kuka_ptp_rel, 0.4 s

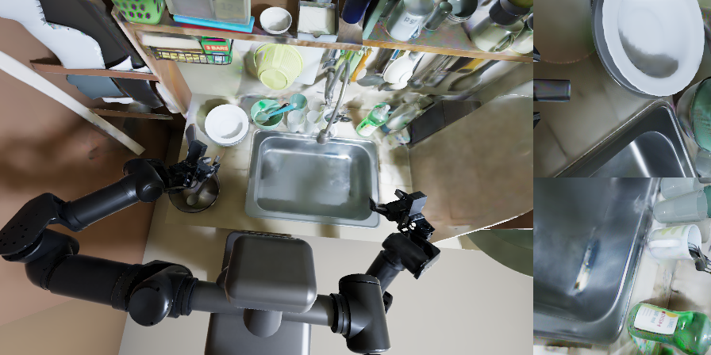R joints 18 -16 -41 -134 15 54 73, 355 -441 126, 76 28 -59, 37 -93 3, 107. L joints 84 94 69 -131 99 37 24, 402 253 124, 55 -29 -78, -46 -89 0, 39. Camera 158 17 925, 25 1 -97, 11 -99 2

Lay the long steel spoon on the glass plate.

L: PTP_REL {A1 0.69, A2 1.15, A3 -0.49, A4 0.98, A5 -0.53, A6 -1.17, A7 -0.02}
L: GRIP(0.0)
